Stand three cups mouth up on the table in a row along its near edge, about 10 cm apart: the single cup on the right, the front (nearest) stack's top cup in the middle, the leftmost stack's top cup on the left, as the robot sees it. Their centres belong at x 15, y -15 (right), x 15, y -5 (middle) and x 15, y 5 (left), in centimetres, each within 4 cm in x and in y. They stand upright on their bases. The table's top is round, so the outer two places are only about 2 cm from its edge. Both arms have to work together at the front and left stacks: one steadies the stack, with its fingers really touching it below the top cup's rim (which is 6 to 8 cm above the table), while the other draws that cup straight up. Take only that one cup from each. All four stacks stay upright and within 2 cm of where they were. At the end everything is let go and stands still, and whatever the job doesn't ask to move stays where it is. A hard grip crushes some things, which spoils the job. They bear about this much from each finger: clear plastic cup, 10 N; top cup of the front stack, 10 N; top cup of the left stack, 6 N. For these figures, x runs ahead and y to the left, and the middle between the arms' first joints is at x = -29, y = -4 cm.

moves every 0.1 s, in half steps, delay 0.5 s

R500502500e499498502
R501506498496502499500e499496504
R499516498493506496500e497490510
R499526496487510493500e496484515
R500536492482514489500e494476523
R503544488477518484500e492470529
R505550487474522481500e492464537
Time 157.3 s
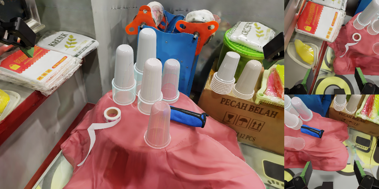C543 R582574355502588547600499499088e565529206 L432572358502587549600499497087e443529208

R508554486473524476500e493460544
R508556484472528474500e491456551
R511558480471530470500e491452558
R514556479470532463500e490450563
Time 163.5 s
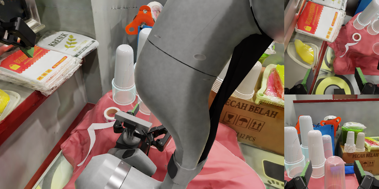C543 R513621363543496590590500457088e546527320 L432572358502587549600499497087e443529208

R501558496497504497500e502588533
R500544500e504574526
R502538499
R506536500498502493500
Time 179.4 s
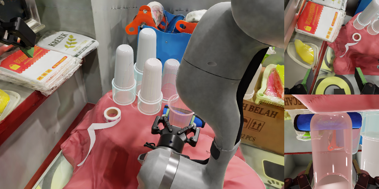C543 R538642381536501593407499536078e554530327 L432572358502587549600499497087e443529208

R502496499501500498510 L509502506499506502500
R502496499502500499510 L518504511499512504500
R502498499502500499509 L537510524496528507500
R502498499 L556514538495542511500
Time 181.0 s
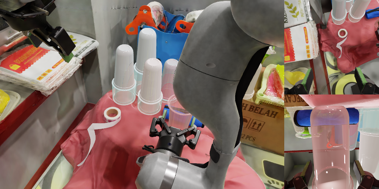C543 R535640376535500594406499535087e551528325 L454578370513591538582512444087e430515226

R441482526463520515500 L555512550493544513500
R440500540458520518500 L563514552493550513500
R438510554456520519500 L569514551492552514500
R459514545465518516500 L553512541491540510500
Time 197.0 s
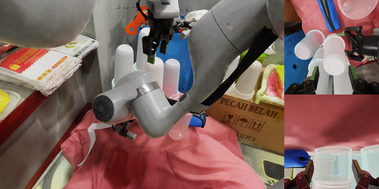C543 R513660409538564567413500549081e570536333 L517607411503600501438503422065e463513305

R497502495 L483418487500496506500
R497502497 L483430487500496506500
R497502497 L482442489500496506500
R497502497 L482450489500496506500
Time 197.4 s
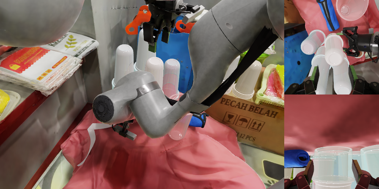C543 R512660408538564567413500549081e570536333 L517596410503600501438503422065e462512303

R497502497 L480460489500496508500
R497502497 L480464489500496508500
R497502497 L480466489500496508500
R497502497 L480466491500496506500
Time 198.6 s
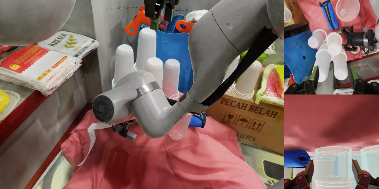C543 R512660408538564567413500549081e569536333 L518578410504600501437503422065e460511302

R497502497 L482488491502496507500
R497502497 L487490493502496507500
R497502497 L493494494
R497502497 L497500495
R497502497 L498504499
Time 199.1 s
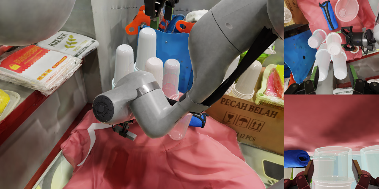C543 R512660408538564567413500549081e569536333 L517577409503600500437502422065e460511301

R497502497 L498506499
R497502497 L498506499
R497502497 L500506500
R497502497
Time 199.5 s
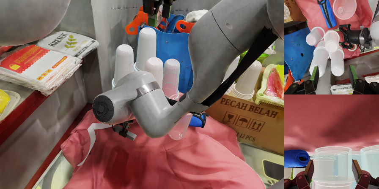C543 R512660408538564567413500549081e569536333 L515575408501600502439502421065e460510300

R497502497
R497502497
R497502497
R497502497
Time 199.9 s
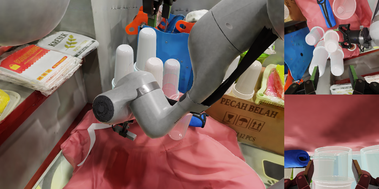C543 R512660408538564567413500549081e569536333 L515575408500600501439501421065e460510300

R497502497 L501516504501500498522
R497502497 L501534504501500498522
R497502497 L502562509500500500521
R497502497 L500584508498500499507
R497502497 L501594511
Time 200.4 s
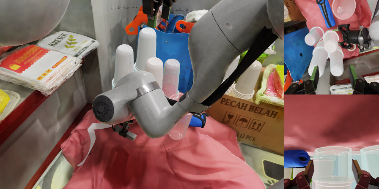C543 R512660408538564567413500549081e569536333 L515576408500600501439501421065e460510300

R497502497 L502600515
R497502497 L504604518
R497502497 L503602519
R497502497 L504574516
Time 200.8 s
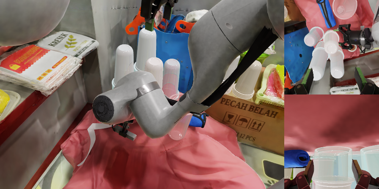C543 R512660408538564567413500549081e569536333 L515582408500600501439501421087e460510301

R497502497 L504566516
R497502497 L507556514498500499500
R497502497 L507554514
R497502497 L506552516
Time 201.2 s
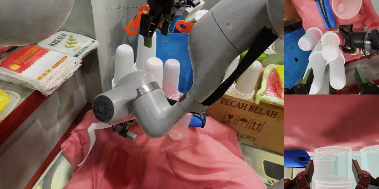C543 R512660408538564567413500549081e569536333 L515596409500600501439500421087e461511302

R497502497 L506540516
R497502497 L507536514
R497502497 L507532514
R497502497 L507530512
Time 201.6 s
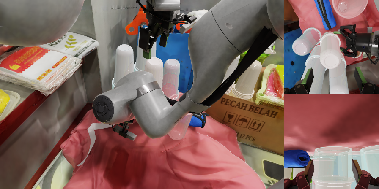C543 R512660408538564567413500549081e569536333 L514605409499600500439500421087e462512304

R497502497 L505530512
R497502497 L505526512
R497502497 L505526512
R497502497 L505528514
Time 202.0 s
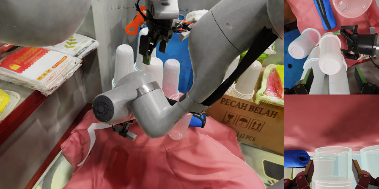C543 R512660408538564567413500549081e569536333 L514610409499600500439499421087e463513305

R497502497 L507524514
R497502497 L507520514
R497502497 L507514512
R497502497 L507512512
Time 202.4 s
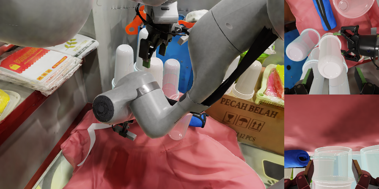C543 R512660408538564567413500549081e569536333 L514612409499600500439499421087e463514306

R497502497 L507510512
R497502497 L505510512
R497502497 L506506510
R497502497 L506502508
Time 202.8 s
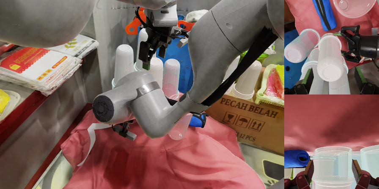C543 R512660408538564567413500549081e569536333 L514614409499600500439499421087e463514306

R497502497 L507498506
R497502497 L505496503
R497502497 L504496501
R497502497
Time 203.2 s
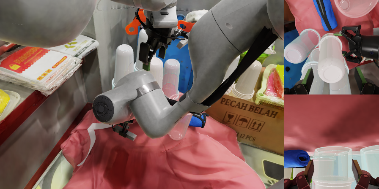C543 R512660408538564567413500549081e569536333 L514616410499600500439500421087e463514307

R497502497
R497502497 L499500496
R497502497 L499500496
R497502497 L499500496
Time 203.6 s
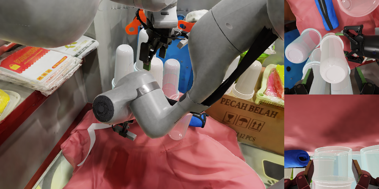C543 R512660408538564567413500549081e569536333 L515615411499600501439500421087e464515308

R497502497 L499500496
R497502497
R497502497
R497502497
R497502497
R497502497 L500502500
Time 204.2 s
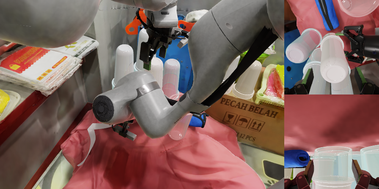C543 R512660408538564567413500549081e569536333 L515615411499600500439500421087e464515308

R497502497 L500504500
R497502497 L499508502
R497502497 L499510502
R497502497 L499510502500500500478
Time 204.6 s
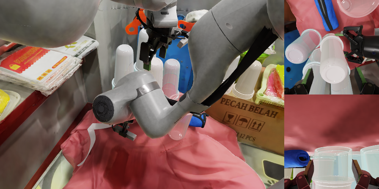C543 R512660408538564567413500549081e569536333 L515615411500600500439500421087e464515308

R497502497 L499508502500500500478
R497502497 L499504502500500500480
R497502497
R497502497
R497502497
R497502497
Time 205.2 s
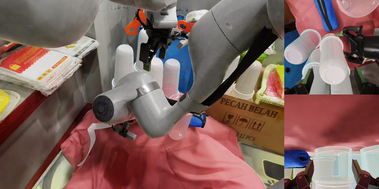C543 R512660408538564567413500549081e569536333 L515616411500600499439499421077e464515308

R497502497
R497502497
R497502497
R497502497
R497502497 L501506502
R497502497 L501512502
R497502497 L501518502
R497502497 L501520502
R497502497 L500520500
R497502497 L500518500
R497502497 L499518498
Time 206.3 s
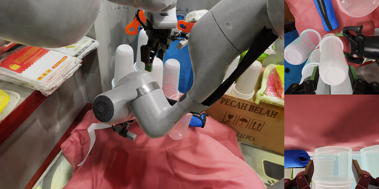C543 R512660408538564567413500549081e569536333 L515617411499600499439499421065e464516309

R497502497 L499516498
R497502497 L497518495
R497502497 L498520493
R497502497 L496524491
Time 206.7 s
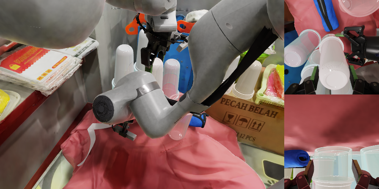C543 R512660408538564567413500549081e569536333 L515619411499600499439499421065e465516310

R497502497 L497528489
R499502498 L495532486
R499502498 L495536486
R499502498 L496538484
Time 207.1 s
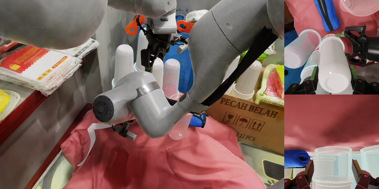C543 R512660408538564567413500549081e569536333 L515621412499600499439499421065e465517310

R499502498 L494542482
R499502498 L494546482
R499502498 L493550480
R499502498 L493554478
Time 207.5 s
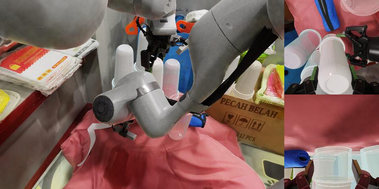C543 R512660408538564567413500549081e569536333 L515622412500600500439500421066e465517310

L500500500
L500500500500500500500
hold
hold
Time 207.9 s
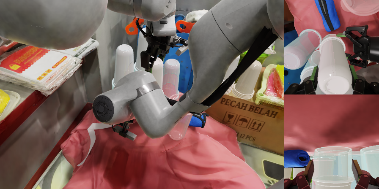C543 R512660408538564567413500549081e569536333 L515622412500600500439500421066e465517310

L501496498
L501490496
L502480494
L502470492
L502460492
L503450490
L502438486
L502426484
R504502499 L501414480
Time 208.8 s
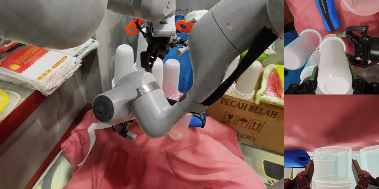C543 R512660408538564567413500549081e569536333 L515622412500600500439500421066e465517310

R504502499 L502408478
R506502500 L500398475
R506502500 L498392475
R506502500 L496386476
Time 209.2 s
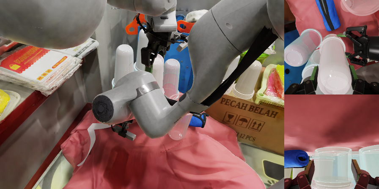C543 R511660408537564567412500548078e569536333 L516618412500600500439500421066e464516309

R506502500 L494386476
R508500500 L492398477
R508500500 L489410479
R508500500 L489424480
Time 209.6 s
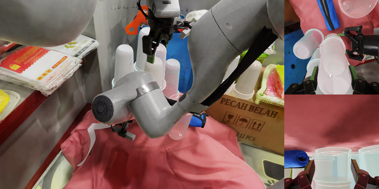C543 R511660408537564567412500548077e569536333 L517605412501600500439501421066e463514307

R508500500 L488434482
R508500500 L488444484
R508500500 L488452484
R508500500 L488460484
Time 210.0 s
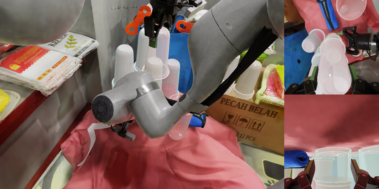C543 R511660408537564567412500548077e569536333 L517591410502600500438501422066e461512304

R506500500 L488466484
R506500500 L488468482
R506500500 L488468482
R506500500 L488468482
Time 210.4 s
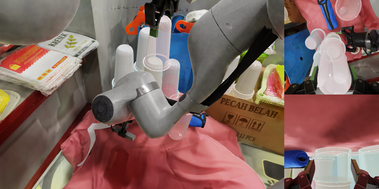C543 R511660408537564567412500548077e569536333 L517583410502600500438501422066e461512303

R506500502 L488470484
L488476484
L486480484
L486486484
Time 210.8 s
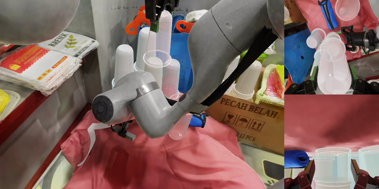C543 R511660408537564567412500548077e569536333 L518580410502600500438501422066e461512303

L486488484
L486488484
L486488484
L487488486
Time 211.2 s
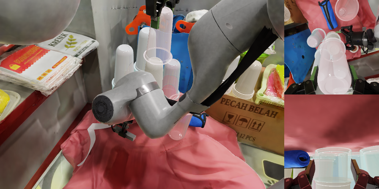C543 R512660408538564567413500549077e569536333 L518577410502600500438501422066e461512303

L488492489
L489496493
L491504496
L492506498
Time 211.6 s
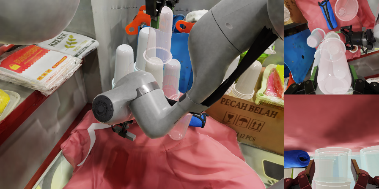C543 R512660408538564567413500549077e570536333 L517577409502600499438501422066e461512303

L496506499
L499504502
L501500504
L503500505
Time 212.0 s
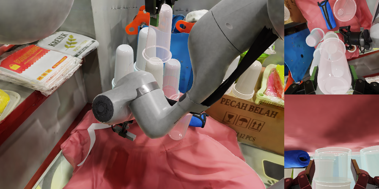C543 R512660408538564567413500549077e570536333 L517575408501600500439500421066e460511302

L503498505
L503498505
L503500505
hold
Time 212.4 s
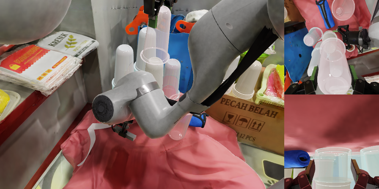C543 R512660408538564567413500549077e570536333 L516576407499600499439499421066e460511302

hold
hold
hold
R498500499500500500511 L497502497
R498500499500500500511 L492502492
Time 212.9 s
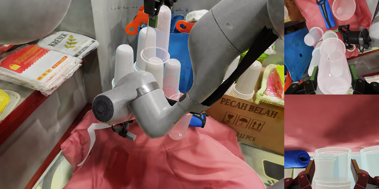C543 R512660408538564567413500549077e570536333 L516576408500600500439500421066e460511302

R492492490500500500510 L480504480
R483478479 L469504469
R469456459 L461504461
R459436442507498498500 L454504455
R465432445509498496500 L461502461
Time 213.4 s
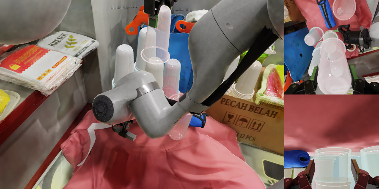C543 R512660408538564567413500549082e570537333 L516576408500600500439500421066e460510301

R473416443519496492500 L465504462499500496500
R484406444526496488500 L470508465498500493500
R487396441531496483500 L471510468498500491500
R487408453527496484500 L480508474498500491500
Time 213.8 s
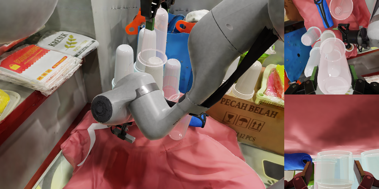C543 R510661403538566564413501550087e569536333 L512577404500600500440500420066e457509298

R485404453529496485500 L484508473496498484500
R484400450533496484500 L489510472493498478500
R484392444536496482500 L490512468491496473500
R483406454530496487500 L491508473492498475500
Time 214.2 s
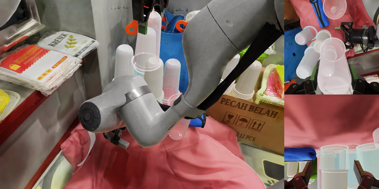C543 R507653395540562568414501550087e567532330 L507578400500600500441500419066e454506292

R483400456536496491500 L493508473491496471500
R484394459539496494500 L499510471491492464500
R486390459543496495500 L501512471491492463500
R482382458550494499500 L497516470489490456500
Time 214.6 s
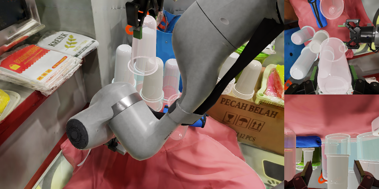C543 R506644387544551574414502551087e562527325 L505580397504600499443502418066e451505289

R481374462555494504500 L498518468488488451500
R484398473544494505500 L500510475492490461500
R485400479545492510500 L500508477492490461500
R487398486548492515500 L507506475490488458500
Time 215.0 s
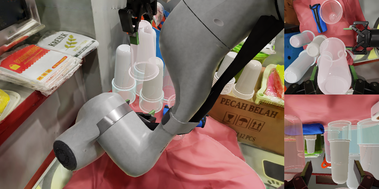C543 R505634381547538580414498551087e556522319 L503582394516599496447505415066e448504285

R488392491555492519500 L510502478492490461500
R484392492555490521500 L506500485495492465500
R479410494545488516500 L506492491498494475500
R474416497542486515500 L509486496501498482500
